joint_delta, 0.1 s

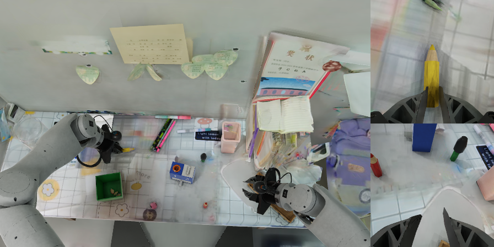R joints -4 -1 -32 -115 34 5 28, 333 -217 114, 32 57 -76, 94 -28 18, 29. L joints 12 -44 26 -63 -42 9 -48, 476 247 32, 6 -35 -94, -98 -20 1, 15. Camera 66 -32 1227, 41 2 -91, 4 -100 -1

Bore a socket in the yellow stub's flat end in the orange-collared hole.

R502485503493493492495501 L489505499490500501491485
